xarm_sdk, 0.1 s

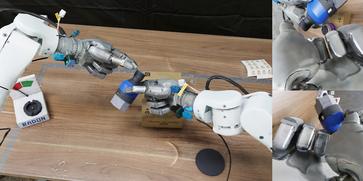R 487 110 230, -14 97 -21, -66 7 75, 54, tips -47 -135 234, -45 -201 235, -13 -144 130, 6 -146 130, 25 -150 123. L 536 114 271, -43 -85 -30, 67 -7 -74, 68, tips -44 125 238, -44 204 237, -12 143 138, 9 144 134, 28 149 125. Camera 25 52 849, 60 6 -80, 9 -100 0
right.set_servo_cartesian([487.3, 110.5, 229.9, 105.3, 38.8, -162.3])
right.set_gripper_position(483)
right.move_thumb(-46.8, -134.6, 233.7)
right.move_index(-45.2, -200.6, 235.2)
right.move_middle(-13.3, -144.1, 130.4)
right.move_ring(6.0, -145.6, 130.0)
right.move_little(24.7, -150.3, 122.6)
left.set_servo_cartesian([535.5, 113.8, 270.7, -112.1, 36.9, 139.8])
left.set_gripper_position(606)
left.move_thumb(-43.9, 125.4, 237.7)
left.move_index(-44.0, 203.6, 236.9)
left.move_middle(-12.2, 143.3, 138.2)
left.move_ring(8.7, 144.2, 133.9)
left.move_little(28.5, 149.2, 125.0)

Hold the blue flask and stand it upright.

right.set_gripper_position(104)
right.move_thumb(-46.8, -134.4, 233.7)
right.move_index(-45.1, -200.3, 235.2)
left.set_servo_cartesian([534.1, 109.7, 269.3, -112.2, 36.9, 139.8])
left.set_gripper_position(476)
left.move_thumb(-42.3, 129.6, 237.7)
left.move_index(-42.6, 199.6, 237.1)
